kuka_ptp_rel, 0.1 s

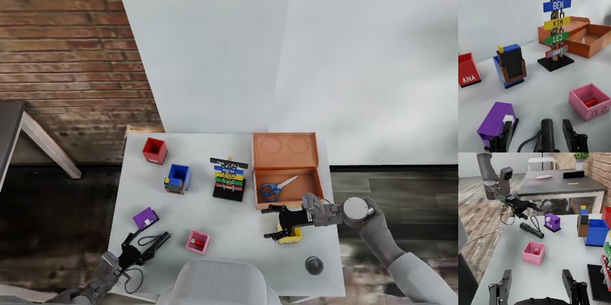R joints 32 81 -55 -108 62 -10 63, 290 -131 191, -9 96 -26, 99 7 -9, 70. L joints 10 101 73 -124 -26 -50 32, 250 249 98, 77 -58 -25, -61 -79 -7, 69. Camera 15 -21 1214, 45 1 -89, 2 -100 0

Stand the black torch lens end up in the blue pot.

R: GRIP(70.2)
L: PTP_REL {A1 0.74, A2 0.69, A3 1.38, A4 0.82, A5 1.34, A6 -0.20, A7 0.46}
L: GRIP(70.2)
